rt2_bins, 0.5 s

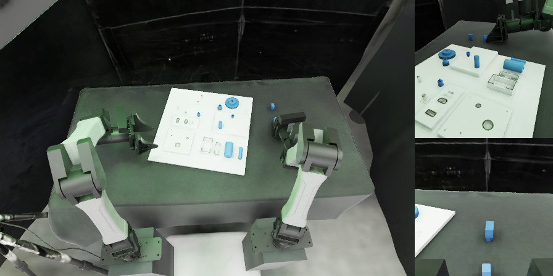R 455 -330 9, 97 8 -21, 8 -100 -1, 24. L 371 172 98, 20 -94 -26, -98 -21 0, 73. Camera -117 -12 889, 51 -2 -86, -7 -100 -2

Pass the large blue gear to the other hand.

0 121 143 164 126 147 138 170 128 128 128 128 128 128 0
